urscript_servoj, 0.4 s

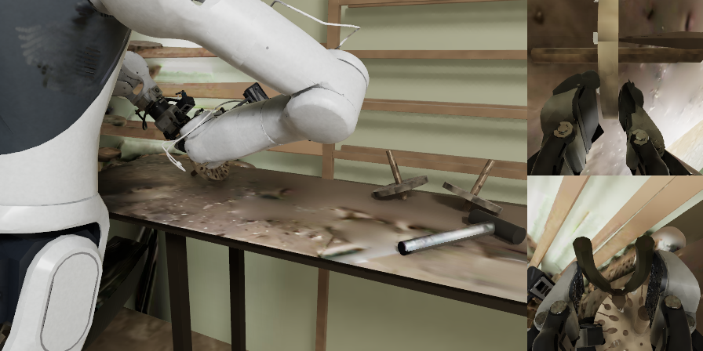R joints -38 -44 -3 -112 26 14 -58, 469 -84 160, 96 27 -1, 16 -59 -79, 51. L joints 36 -49 -26 -101 -17 34 -34, 444 43 99, 32 -59 -74, -5 -79 61, 13. Camera -471 -648 343, 85 45 -28, 46 -89 0
servoj([-0.6547, -0.7613, -0.0490, -1.9472, 0.4522, 0.2420, -1.0149]) # right
rq_move(146) # right
servoj([0.6354, -0.8558, -0.4518, -1.7606, -0.3018, 0.5857, -0.5980]) # left
rq_move(226) # left

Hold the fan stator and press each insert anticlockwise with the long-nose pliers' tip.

servoj([-0.6974, -0.6835, 0.0194, -2.0636, 0.6048, 0.2108, -1.1058]) # right
rq_move(231) # right
rq_move(255) # left
